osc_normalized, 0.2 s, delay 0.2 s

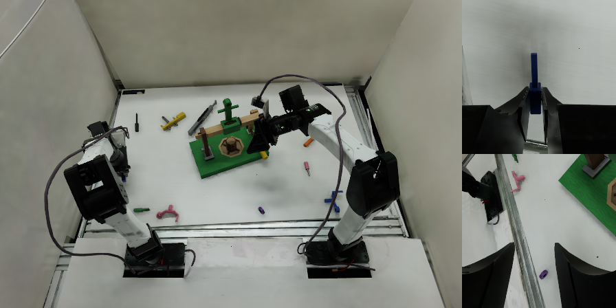R 293 -27 228, -2 89 -46, 77 -27 -57, 46. L 295 459 63, 28 14 -95, 22 -97 -8, 13. Camera -191 23 964, 53 2 -85, -1 -100 -3

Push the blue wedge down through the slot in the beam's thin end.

[-0.008, 0.129, -0.009, -0.079, 0.061, 0.057, -0.05, -0.021, -0.078, 0.010, 0.037, 0.001, -0.129, 1.00]
